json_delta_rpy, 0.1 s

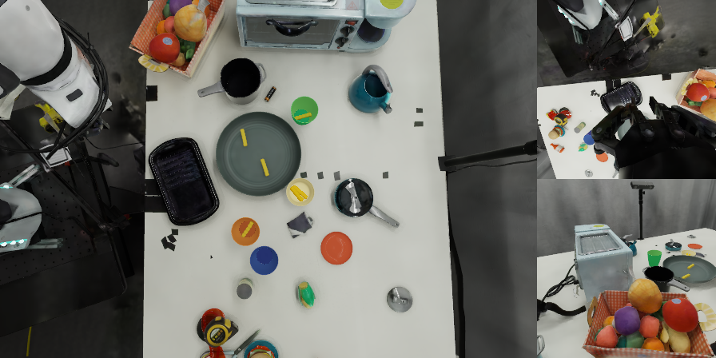R 400 85 322, -16 -5 -99, 40 91 -11, 34. Camera 657 -183 938, 3 7 -100, 95 -32 0

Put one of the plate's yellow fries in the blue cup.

{"arm": {"position": {"x": 11.1, "y": -3.7, "z": -8.5}, "rotation": {"roll": 0.5, "pitch": 0.4, "yaw": -2.8}}}
